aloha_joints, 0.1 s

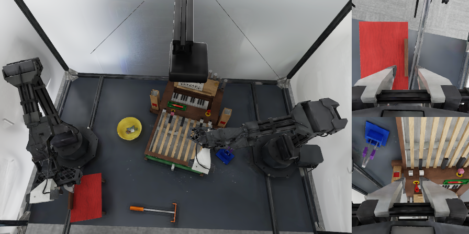R joints 8 3 10 -20 85 -62, 15 -124 206, 34 -8 -94, 24 97 0, 27. L joints -69 -43 60 -4 48 13, -201 403 148, -43 -8 -90, -18 98 0, 35. Camera -283 6 998, 43 0 -90, 4 -100 2
[-1.203, -0.744, 1.039, -0.064, 0.842, 0.224, 0.56, 0.145, 0.052, 0.168, -0.345, 1.487, -1.087, 0.43]

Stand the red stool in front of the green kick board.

[-1.201, -0.737, 1.039, -0.071, 0.832, 0.236, 0.56, 0.145, 0.052, 0.168, -0.345, 1.487, -1.087, 0.43]
